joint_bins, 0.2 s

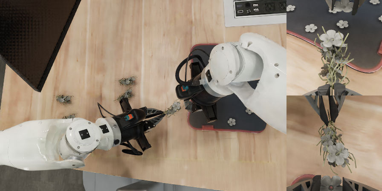R joints 5 -8 -24 -119 23 13 62, 276 -207 110, -11 41 -91, 97 24 -1, 18. L joints 52 -52 -1 -125 -56 35 29, 251 -122 74, 33 -69 -64, -91 -42 0, 4. Camera 120 -205 842, 24 16 -96, -1 -99 -17

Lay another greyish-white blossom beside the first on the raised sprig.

128 128 128 127 128 128 128 0 128 128 128 128 128 128 128 0
